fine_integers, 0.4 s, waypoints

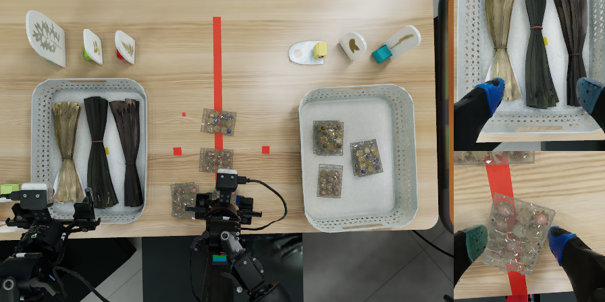R 187 -16 14, 23 -2 -97, -11 -99 -1, 57. L 226 295 153, 57 -2 -82, -2 -100 1, 70. Camera 302 -13 855, 0 -1 -100, -3 -100 1
18711,-1641,1420,31089,-1686,3676,5663,22577,29511,15350,29839,-293,9406,6956

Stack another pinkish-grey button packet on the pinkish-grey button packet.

19063,-2543,4343,31088,-1689,3667,1626,22597,29546,15380,29897,-232,9205,6967
